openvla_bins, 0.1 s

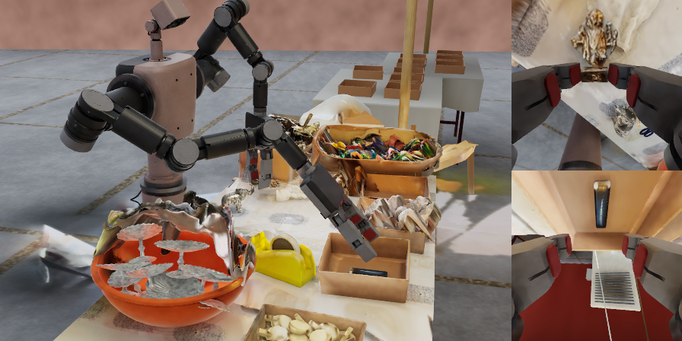R 316 206 1594, 66 75 8, 28 -33 90, 106. L 12 48 2181, -2 94 34, 47 31 -83, 46. Camera 846, 0 -94 -34

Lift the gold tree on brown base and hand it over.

128 128 128 128 128 128 254 128 124 127 128 128 128 109
